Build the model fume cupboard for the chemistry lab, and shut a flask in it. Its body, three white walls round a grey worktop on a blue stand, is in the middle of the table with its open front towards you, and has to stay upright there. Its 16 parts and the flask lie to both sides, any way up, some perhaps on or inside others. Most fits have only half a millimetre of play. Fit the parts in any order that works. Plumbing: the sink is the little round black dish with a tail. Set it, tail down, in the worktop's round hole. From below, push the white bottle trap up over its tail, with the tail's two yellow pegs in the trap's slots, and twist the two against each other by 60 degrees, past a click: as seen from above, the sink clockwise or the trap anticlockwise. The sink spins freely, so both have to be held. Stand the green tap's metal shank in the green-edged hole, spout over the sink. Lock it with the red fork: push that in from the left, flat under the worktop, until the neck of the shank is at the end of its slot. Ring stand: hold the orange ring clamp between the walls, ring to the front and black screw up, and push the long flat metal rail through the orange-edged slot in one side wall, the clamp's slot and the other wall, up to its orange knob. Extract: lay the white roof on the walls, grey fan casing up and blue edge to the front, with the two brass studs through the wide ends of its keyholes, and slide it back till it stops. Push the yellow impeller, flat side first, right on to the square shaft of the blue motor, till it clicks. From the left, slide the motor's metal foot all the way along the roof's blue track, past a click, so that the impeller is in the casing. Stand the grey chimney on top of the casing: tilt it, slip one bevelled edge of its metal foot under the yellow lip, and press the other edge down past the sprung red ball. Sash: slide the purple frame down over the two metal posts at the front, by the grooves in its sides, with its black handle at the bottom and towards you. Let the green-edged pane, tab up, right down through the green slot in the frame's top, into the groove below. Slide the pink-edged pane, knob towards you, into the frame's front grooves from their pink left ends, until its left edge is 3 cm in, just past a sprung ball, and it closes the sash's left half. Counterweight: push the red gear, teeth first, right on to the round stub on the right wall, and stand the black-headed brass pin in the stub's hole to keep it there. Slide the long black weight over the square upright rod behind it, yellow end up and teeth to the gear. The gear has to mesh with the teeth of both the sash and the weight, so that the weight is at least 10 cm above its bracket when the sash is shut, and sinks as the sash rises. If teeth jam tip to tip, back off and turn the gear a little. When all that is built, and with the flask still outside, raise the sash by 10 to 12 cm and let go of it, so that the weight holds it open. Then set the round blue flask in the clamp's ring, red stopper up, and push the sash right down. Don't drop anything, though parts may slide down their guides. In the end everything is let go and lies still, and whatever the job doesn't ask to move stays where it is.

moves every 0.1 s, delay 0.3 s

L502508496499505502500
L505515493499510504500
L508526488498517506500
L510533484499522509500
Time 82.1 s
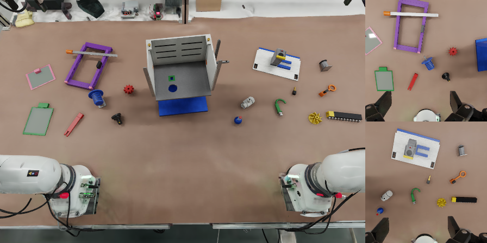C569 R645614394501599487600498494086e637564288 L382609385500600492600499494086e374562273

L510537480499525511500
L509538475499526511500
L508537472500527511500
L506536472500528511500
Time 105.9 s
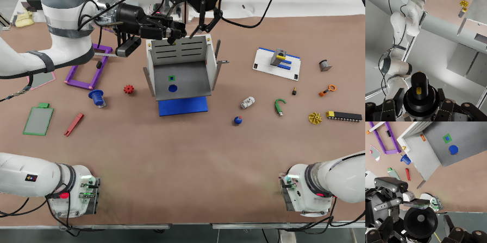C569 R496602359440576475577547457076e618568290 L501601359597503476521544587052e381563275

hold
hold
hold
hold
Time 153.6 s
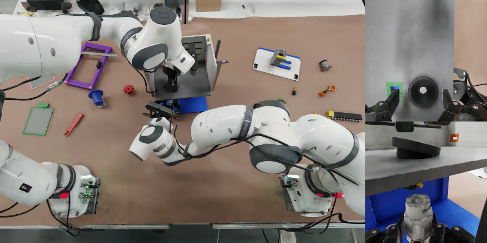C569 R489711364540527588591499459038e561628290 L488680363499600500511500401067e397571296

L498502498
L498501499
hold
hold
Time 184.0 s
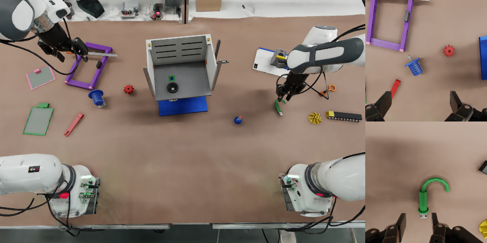C569 R626713359498594467599507515040e631567295 L396652372503600500600497499086e379563253

L491502509500500503500
L491502509500500503500
R499499499 L491502509500500503500
R499498498 L493501509
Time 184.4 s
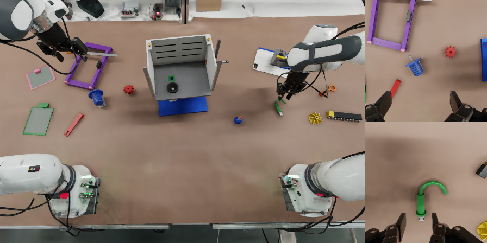C569 R628714361498594466599508515040e631568297 L395652372503600499600497501086e379563254

R499498498 L496500507
R499498498 L499499505
R499498498 L501498503
R499498498 L501498501
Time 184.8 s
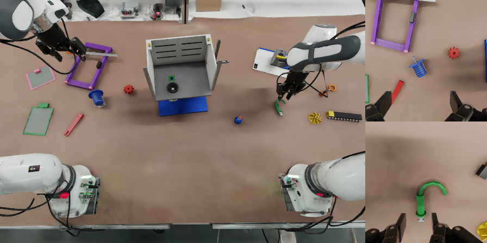C569 R628714361498594466599508515040e631568297 L392653374501600500600499501086e379562255

R499498498 L501498499
R499498498 L500499498
R499498498 L500500497
R499498498 L499500497
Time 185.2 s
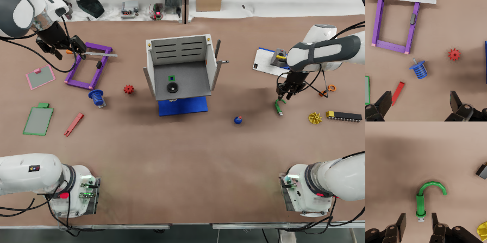C569 R628714361498594466599508515040e631568297 L393653375501600500600499501086e379562257

R499498498 L499500497
R499498498 L499500497
R499499498 L500500497
L500500498
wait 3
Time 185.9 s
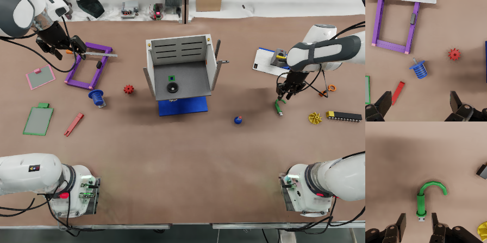C569 R627714361498594466599508515040e631568297 L393653375500600499600500501086e379562257

hold
hold
hold
hold
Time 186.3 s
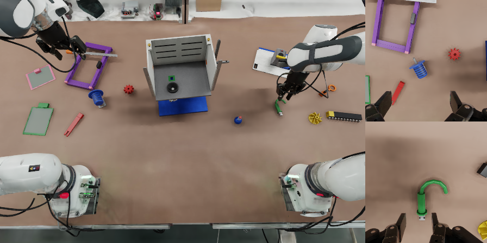C569 R627714360498594466599508515040e631568297 L393653375500600499600500501086e379562257

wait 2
R500511497
R500522492500501499500
R500522493
R500527491
R499529493
R499530495
R499529496
R500523498
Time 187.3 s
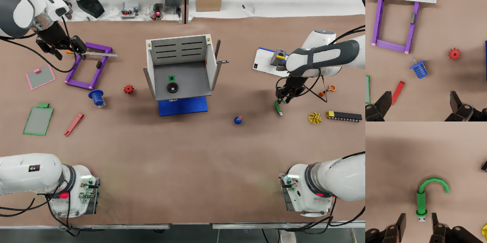C569 R627718357498594467599508514040e631568297 L393653375500600499600500501086e379562257

R500521499
R500519500
R500518500
R500519500
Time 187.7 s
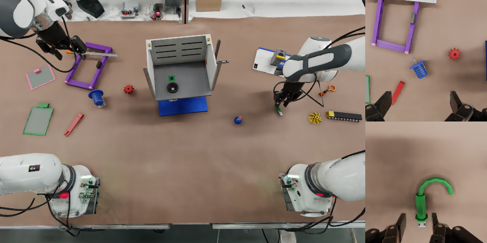C569 R627724355498594466599507513040e629569300 L393653375500600499600500501086e379562257

R500519499
R500519499
R500516500
R500514501
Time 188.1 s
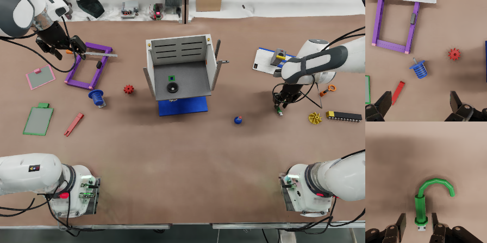C569 R627726354498594466599507513040e629570301 L393653375500600499600500501086e379562257

R500511502
R500510503
R500510503
R500510503
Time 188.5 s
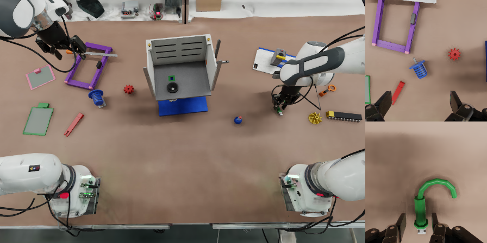C569 R627728353498594466599507513040e628571303 L393653375500600499600500501086e379562257

R501509503
R501507503
R501504504
R500501504
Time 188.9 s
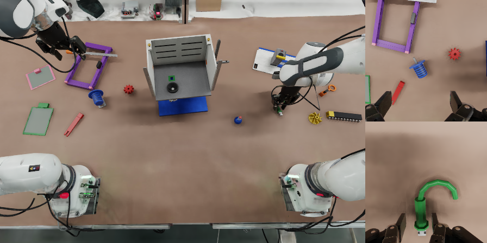C569 R627729353498594466599507514040e628572304 L393653375500600499600500501086e379562256

R500499503
R500498501
R501497499
R501498498
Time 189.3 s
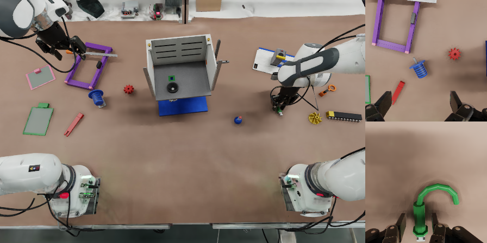C569 R627731354499594466599507514040e627573305 L393653375500600499600500501086e379562256

R500498498
R500498498
R499498498
R499498498
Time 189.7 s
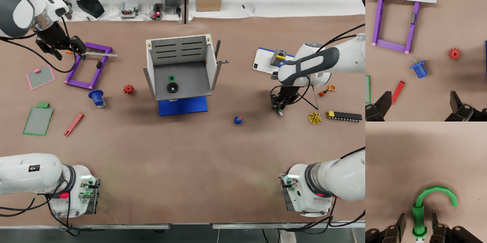C569 R627731355498594466599507514040e627573306 L393653375500600499600500501086e379562256

R500498498
R500498498500501501460
R500498498500501500460
R500498499500501500460
R500498499500500500475
R500498499500500500484
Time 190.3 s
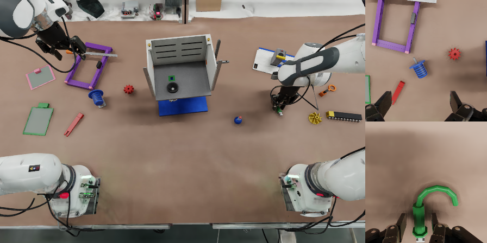C569 R627731354498594466599507514025e627573306 L393653375500600499600500501086e379562256

R500498499500500500484
R500498499500500500484
R500498499
R500498500
R500498500
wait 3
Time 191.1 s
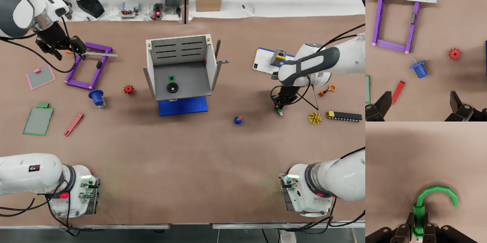C569 R627731354498594466599507514015e628573306 L393653375500600499600500501086e379562256

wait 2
R500489499
R499477499499501500490
R489466500496506500490
R481458502493511500490
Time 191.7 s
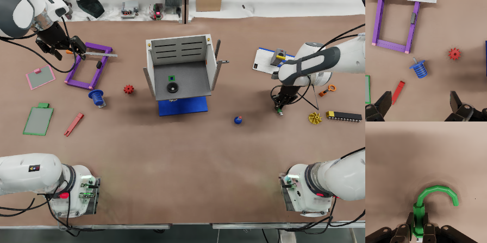C569 R627730354498594466599507514016e628572304 L393653375500600499600500501086e379562256

R483466505494511500490
R477468508493513500490
R472471508491515500490
R473477507491514500490
